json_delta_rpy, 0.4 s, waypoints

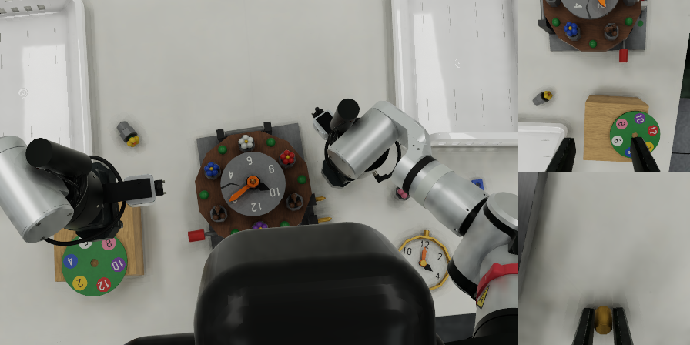R 349 -181 14, 0 0 -100, 52 -85 0, 16. L 275 235 235, 2 -21 -98, -100 -9 0, 49. Camera 134 10 1181, 18 -1 -98, -7 -100 0

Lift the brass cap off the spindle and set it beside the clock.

{"right": {"position": {"x": 0.2, "y": 1.0, "z": 0.0}, "rotation": {"roll": 0.4, "pitch": 0.0, "yaw": 0.0}, "grip": 0.30}, "left": {"position": {"x": -0.2, "y": 0.3, "z": -0.1}, "rotation": {"roll": 0.1, "pitch": 0.1, "yaw": 0.0}}}
